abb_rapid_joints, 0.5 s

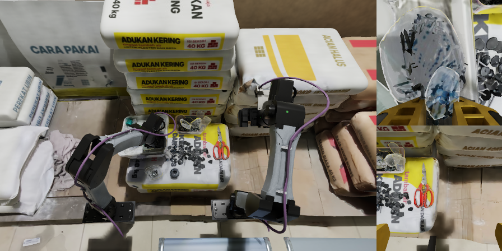R joints -13 76 97 -83 -5 -12, 273 -316 381, 47 -1 -88, 0 -100 2, 93. L joints -31 103 57 -25 5 -29, 308 65 90, 23 -25 -94, -8 -97 24, 18. Camera -113 -43 1036, 48 -3 -88, -2 -100 2
T_ROB_R: MoveAbsJ [-12.5,76.1,97.0,-83.0,-4.9,-11.5], vmax, fine, tool0;
T_ROB_R: g_MoveTo 93.0;
T_ROB_L: MoveAbsJ [-31.5,102.9,56.8,-24.8,5.4,-28.9], vmax, fine, tool0;
T_ROB_L: g_MoveTo 18.1;

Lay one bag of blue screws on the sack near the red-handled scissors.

T_ROB_L: MoveAbsJ [-31.2,99.6,58.5,-29.6,5.2,-28.9], vmax, fine, tool0;
T_ROB_L: g_MoveTo 14.5;
